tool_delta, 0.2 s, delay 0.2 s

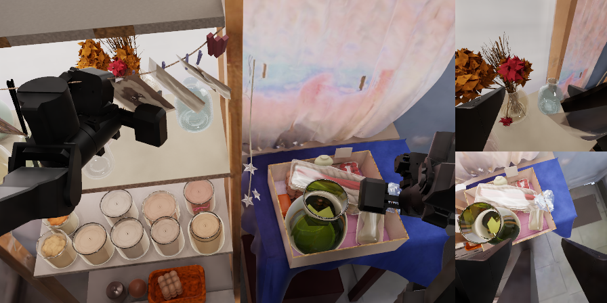R 330 716 363, 8 92 39, 98 0 -19, 67. L -164 477 456, 35 24 90, 93 -1 -36, 86. Camera 649, -1 82 57, 100 2 0

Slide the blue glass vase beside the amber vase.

R500500500500500500501 L491542544488507503500
